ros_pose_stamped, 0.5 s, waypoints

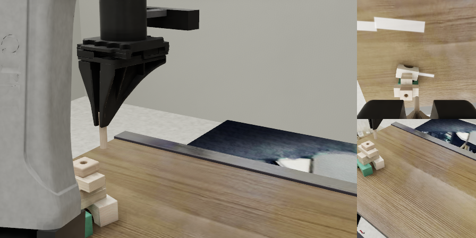R 269 132 146, -3 -1 -100, -13 -99 1, 6. Camera -187 -228 337, 83 46 -32, 48 -87 0
pose: {position: {x: 0.2692, y: 0.1322, z: 0.1462}, orientation: {x: 0.998, y: -0.067, z: -0.017, w: 0.006}}
gripper: {position: 0.0061}

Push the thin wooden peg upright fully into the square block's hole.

pose: {position: {x: 0.2618, y: 0.1552, z: 0.1518}, orientation: {x: 0.997, y: -0.077, z: 0.000, w: 0.000}}
gripper: {position: 0.0000}
